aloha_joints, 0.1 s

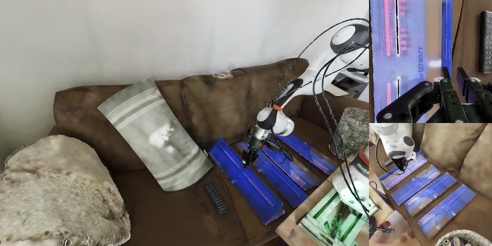R joints -42 65 29 -130 -3 167 -19, 367 96 140, -20 55 -81, 8 84 54, 16. Camera 2 738 883, 68 -44 -59, -51 -86 5
[-0.732, 1.127, 0.514, -2.276, -0.046, 2.916, -0.339, 0.18]

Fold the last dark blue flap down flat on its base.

[-0.726, 1.127, 0.508, -2.272, -0.049, 2.916, -0.334, 0.18]
